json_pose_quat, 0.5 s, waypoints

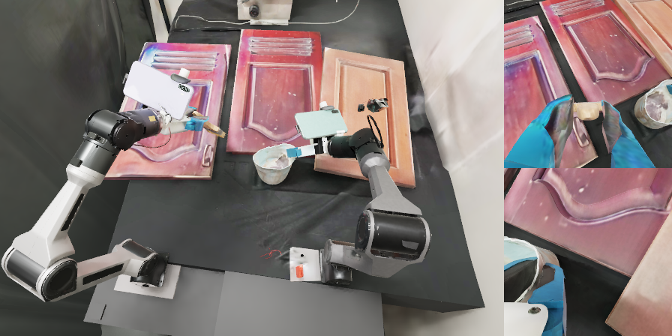R 329 -163 91, 46 42 -78, 34 -90 -28, 7. L 347 107 265, 65 -37 -66, -48 -87 1, 24. Camera -160 -35 883, 48 0 -88, -1 -100 -1
{"right": {"position": [0.329, -0.163, 0.091], "rotation": [0.185, -0.936, -0.127, -0.271], "gripper": 0.007}, "left": {"position": [0.347, 0.107, 0.265], "rotation": [0.108, 0.883, -0.225, 0.398], "gripper": 0.024}}

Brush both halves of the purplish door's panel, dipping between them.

{"right": {"rotation": [0.186, -0.936, -0.127, -0.271], "gripper": 0.005}, "left": {"position": [0.332, 0.173, 0.246], "rotation": [0.081, 0.881, -0.150, 0.441], "gripper": 0.000}}
